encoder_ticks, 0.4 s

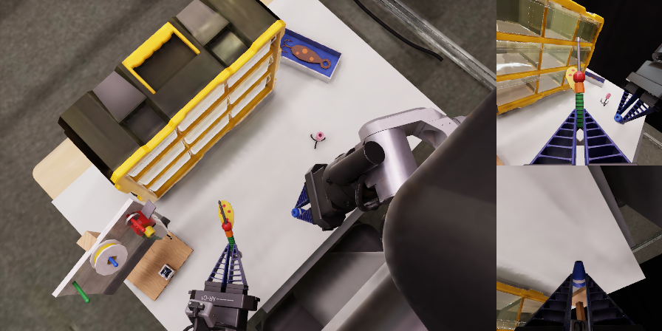R joints -4 -39 53 -118 -22 59 94, 162 -52 112, 9 34 -94, -81 58 13, 19. L joints 10 42 -49 -79 7 -48 65, 206 98 181, 62 -78 -10, -72 -62 30, 10. Camera 178 82 1016, 14 -14 -98, -71 -71 0
2007,1607,2648,701,1793,2720,3115,19,2160,2527,1490,1155,2123,1501,2793,10

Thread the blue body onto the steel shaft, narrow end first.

2076,1523,2523,555,1619,2566,3133,0,2128,2531,1489,1128,2134,1542,2768,0
